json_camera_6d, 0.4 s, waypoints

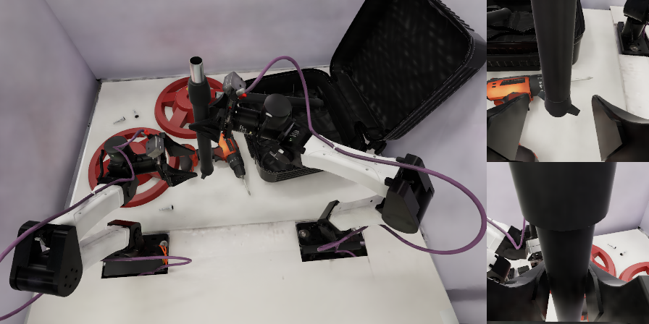R -113 -103 638, -97 -22 -6, 16 -85 49, 35. L -154 1 791, 98 -16 11, 20 85 -49, 73. Camera 870, -2 -49 -87
{"right": {"position": [-0.113, -0.103, 0.638], "rotation": [0.157, -0.472, -0.867, 0.162, -0.854, 0.494], "gripper": 0.035}, "left": {"position": [-0.154, 0.001, 0.791], "rotation": [0.012, -0.504, -0.864, 0.198, 0.848, -0.492], "gripper": 0.073}}

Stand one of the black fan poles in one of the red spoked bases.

{"right": {"position": [-0.111, -0.103, 0.640], "rotation": [0.163, -0.472, -0.866, 0.171, -0.851, 0.496], "gripper": 0.000}, "left": {"position": [-0.154, 0.000, 0.792], "rotation": [0.013, -0.510, -0.860, 0.193, 0.845, -0.498], "gripper": 0.072}}
